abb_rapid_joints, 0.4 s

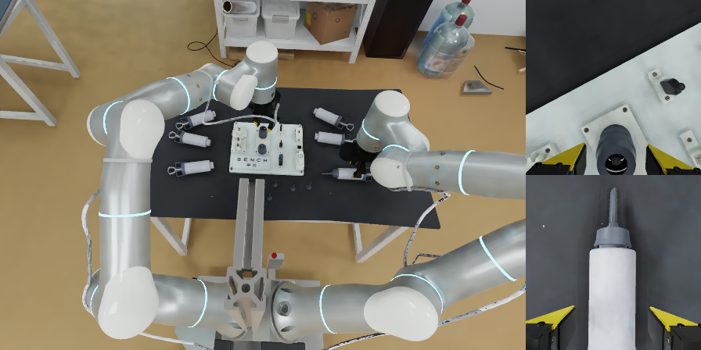R joints 30 -18 -29 136 -53 43 -42, 504 -337 57, -1 1 -100, 100 0 -1, 57. L joints -22 -67 18 66 30 25 -1, 681 21 71, 1 0 -100, -50 -87 0, 48. Camera -95 20 1034, 49 0 -87, 4 -100 3
T_ROB_R: MoveAbsJ [30.5,-18.0,-28.8,135.6,-53.0,42.8,-41.9], vmax, fine, tool0;
T_ROB_R: g_MoveTo 57.2;
T_ROB_L: MoveAbsJ [-22.2,-67.2,18.1,65.7,29.6,25.1,-0.7], vmax, fine, tool0;
T_ROB_L: g_MoveTo 47.7;

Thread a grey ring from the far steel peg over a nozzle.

T_ROB_R: MoveAbsJ [34.1,-20.6,-26.6,128.1,-46.0,37.1,-43.3], vmax, fine, tool0;
T_ROB_R: g_MoveTo 58.2;
T_ROB_L: MoveAbsJ [-21.8,-67.5,18.1,65.9,29.5,25.3,-1.0], vmax, fine, tool0;
T_ROB_L: g_MoveTo 19.7;
